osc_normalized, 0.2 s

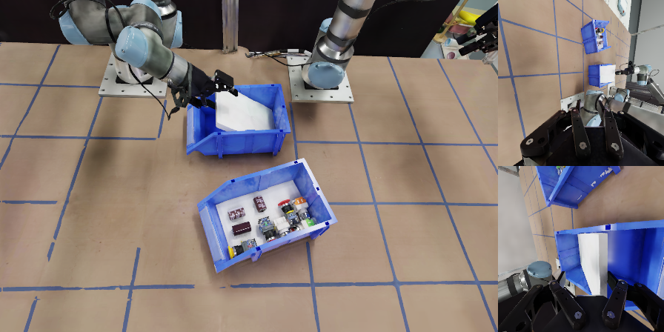R 293 -7 180, -13 69 -71, -2 -72 -69, 86. L 270 602 381, 0 -71 -71, -1 -71 71, 40. Camera 870 12 807, -49 6 -87, 2 100 6

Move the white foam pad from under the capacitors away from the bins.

[0.000, 0.002, 0.000, 0.001, -0.010, 0.004, -0.94, 0.000, 0.000, 0.000, 0.000, 0.000, 0.000, 0.10]
